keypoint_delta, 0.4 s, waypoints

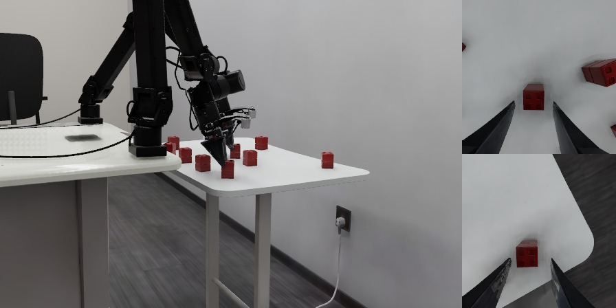R -19 244 1255, 33 94 -4, -6 -3 -100, 56. L 2 247 1522, 30 95 0, -2 1 -100, 57. Camera 290, 0 18 98, 100 -1 0

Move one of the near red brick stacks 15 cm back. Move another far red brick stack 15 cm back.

R512529502499500509501502500 L512527502502499496500500505
